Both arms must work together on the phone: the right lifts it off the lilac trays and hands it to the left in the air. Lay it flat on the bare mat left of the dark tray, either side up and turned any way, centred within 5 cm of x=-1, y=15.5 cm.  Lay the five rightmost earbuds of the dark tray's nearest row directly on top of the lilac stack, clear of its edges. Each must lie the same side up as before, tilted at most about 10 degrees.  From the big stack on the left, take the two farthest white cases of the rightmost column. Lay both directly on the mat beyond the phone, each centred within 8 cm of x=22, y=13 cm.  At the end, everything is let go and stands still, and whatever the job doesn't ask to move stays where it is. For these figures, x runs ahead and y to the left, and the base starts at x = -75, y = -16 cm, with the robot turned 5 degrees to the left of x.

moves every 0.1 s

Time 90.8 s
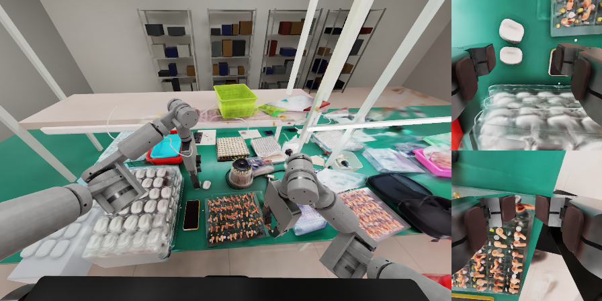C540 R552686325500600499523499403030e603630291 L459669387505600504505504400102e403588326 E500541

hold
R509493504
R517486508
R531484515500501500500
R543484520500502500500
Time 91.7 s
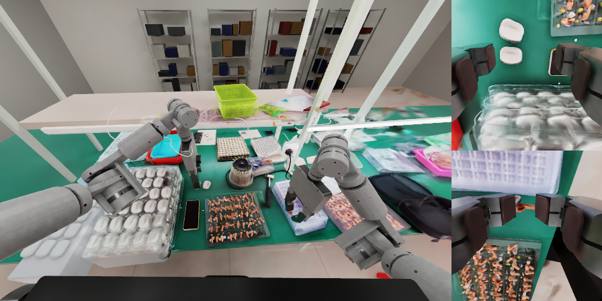C540 R585679339500600499520499402030e622624293 L459669387505600504505504400102e403588326 E500541

R558500525500504500500
R557499524500504499500
R543506518500504499500
R529513512
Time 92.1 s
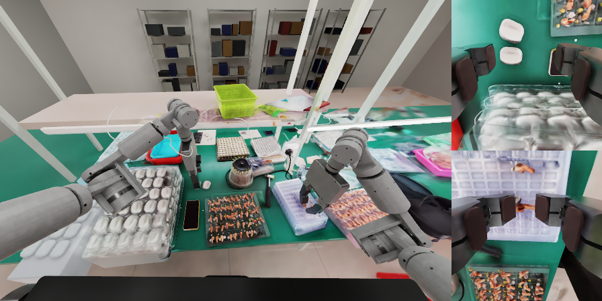C540 R605681348500600500515500401030e635621291 L459669387505600504505504400102e403588326 E500541

R514514505
R504513500
R501508499500500500518
R501503499500500500518
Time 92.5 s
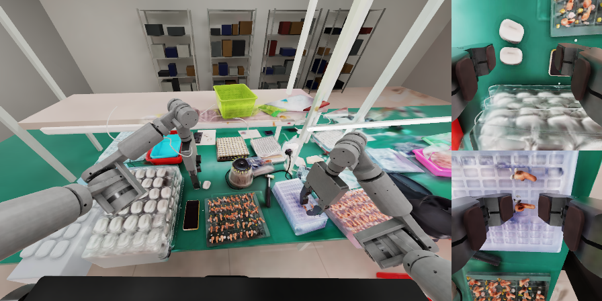C540 R607685348500600499514499401045e637622289 L459669387505600504505504400102e403588326 E500541

Re496503499
Re495503500
hold
hold
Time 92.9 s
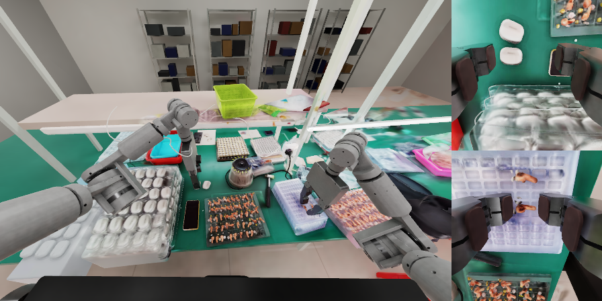C540 R608685348500600500514500401047e636622289 L459669387505600504505504400102e403588326 E500541

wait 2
R497488499
R495477498
R474484491
R454494483
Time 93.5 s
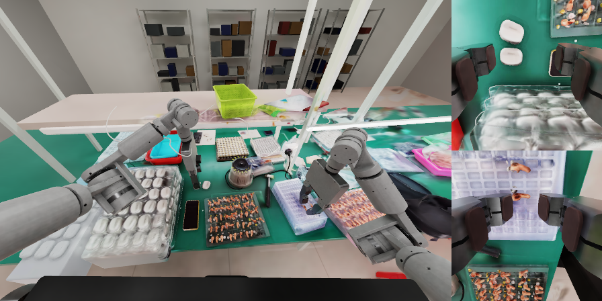C540 R601679345501600499513499401047e630622292 L459669387505600504505504400102e403588326 E500541

R445500479
R441501477
R439502476500502500500
R440503477500506500500
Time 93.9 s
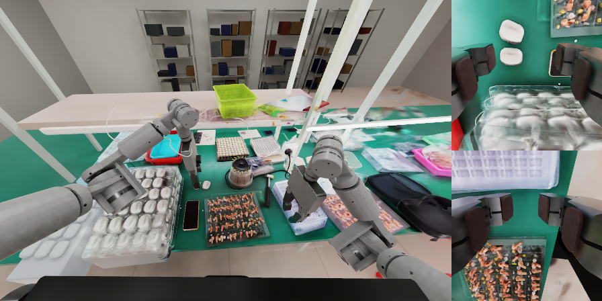C540 R576680336501600499509499400047e613627293 L459669387505600504505504400102e403588326 E500541

R439503476500511501500
R440504476500515501500
R439504476500516501500
R439504475500517501500
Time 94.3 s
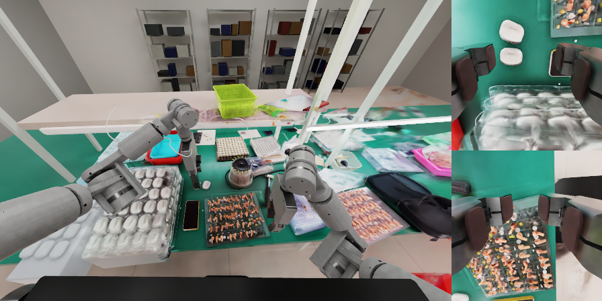C540 R550682327500600500485500401047e593630290 L459669387505600504505504400102e403588326 E500541

R446509482500511501500
R451512487500504500500
R473517493e498499500
R491521497e516502502
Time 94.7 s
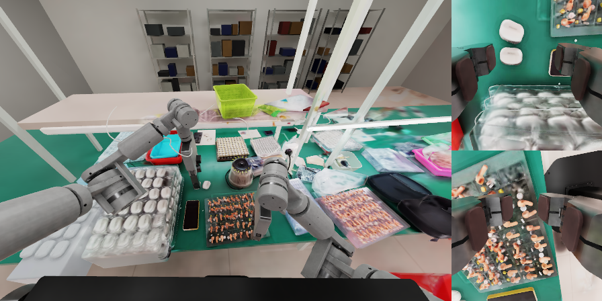C540 R533688322499600500478499402047e584631287 L459669387505600504505504400102e403588326 E500541

R502513500
R502503499
hold
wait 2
R499506500
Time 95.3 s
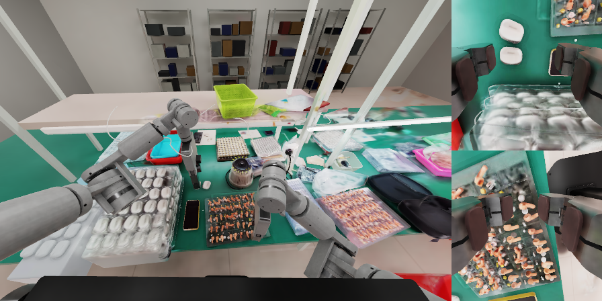C540 R534690322500600500478500402047e586631287 L459669387505600504505504400102e403588326 E500541

R497513499
R499514498
R501514499e514502500
R501511500e514500503
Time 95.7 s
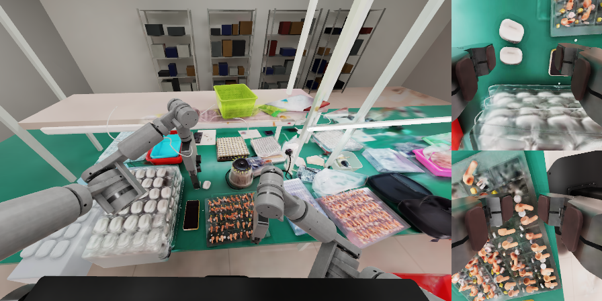C540 R533696321500600499478499402047e589633285 L459669387505600504505504400102e403588326 E500541

R502507500
R501503500
hold
R500501500500500501487
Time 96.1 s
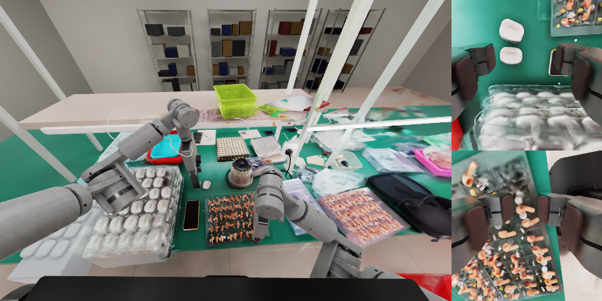C540 R534697322500600500478500402041e591633286 L459669387505600504505504400102e403588326 E500541

R500503500500500501487e508498503
R501502500500500500492e507497505
hold
R500500500500500500506
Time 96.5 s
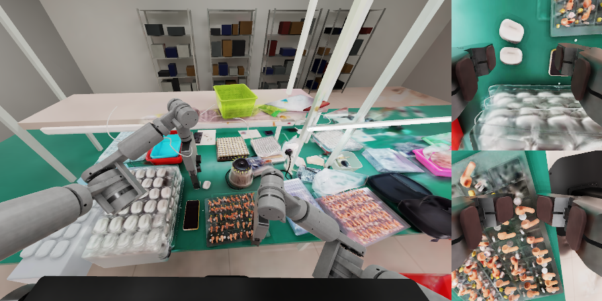C540 R534698322500600500478500402027e592632287 L459669387505600504505504400102e403588326 E500541

hold
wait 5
R500491500
R500481500
R511476503
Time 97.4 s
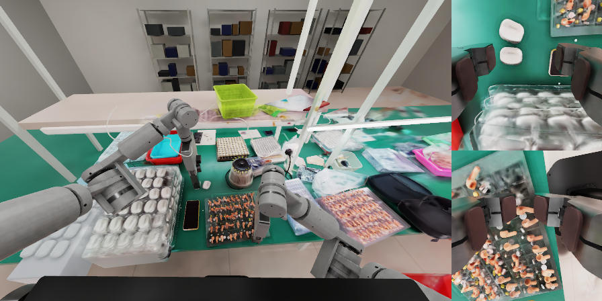C540 R535694321500600499478499403027e592631288 L459669387505600504505504400102e403588326 E500541

R523474505
R525481505
R523489504e517497506
R513495502e512498504
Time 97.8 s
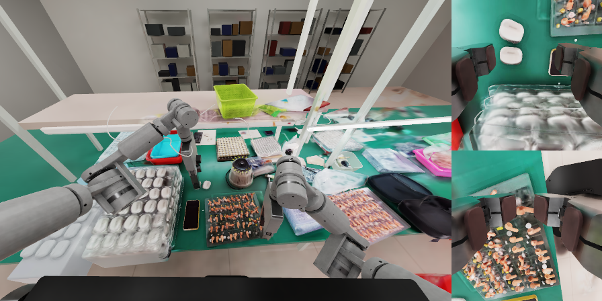C540 R544687323500600499478499403027e596630291 L459669387505600504505504400102e403588326 E500541

R504499502
hold
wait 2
R508492504
R517485507
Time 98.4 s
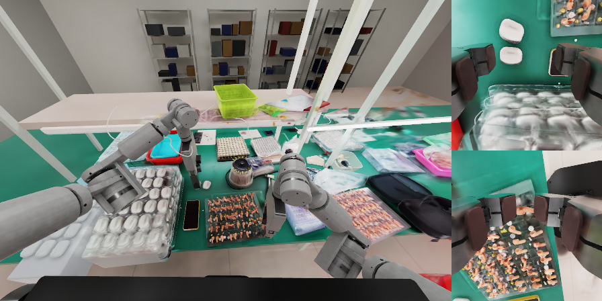C540 R546685323500600499478499403027e597629291 L459669387505600504505504400102e403588326 E500541

R530483515500497500500
R541484520500494500500
R550491523500492500500
R555498525500490500500
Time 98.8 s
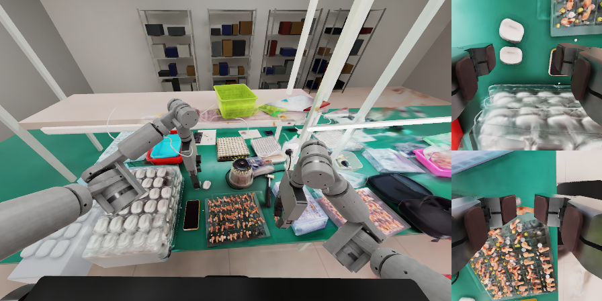C540 R565679332500600499490499401027e611625295 L459669387505600504505504400102e403588326 E500541

R556500526501489500500
R557500526500489499500e541492497
R557499525500489499500e536490497
R553499524500489500500
